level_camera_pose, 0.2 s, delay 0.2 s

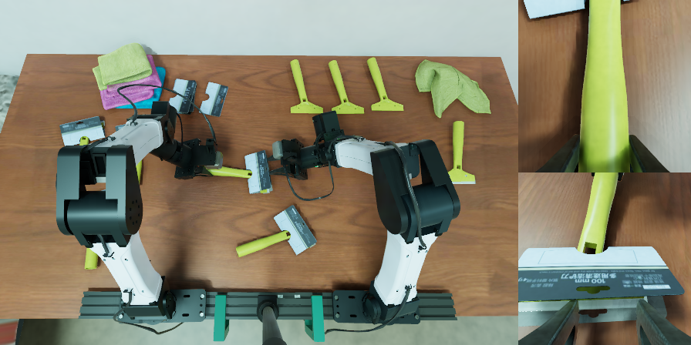R 47 762 294, -85 52 -2, -6 -6 100, 37. L -130 766 284, 55 83 -5, -7 -1 -100, 27. Camera 794, 1 94 34, 100 -1 0
R512691323415552498494494600037 L468692321555583495493499400027

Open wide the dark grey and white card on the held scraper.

R502688320417555496497502600037 L467692321553585495494498400000
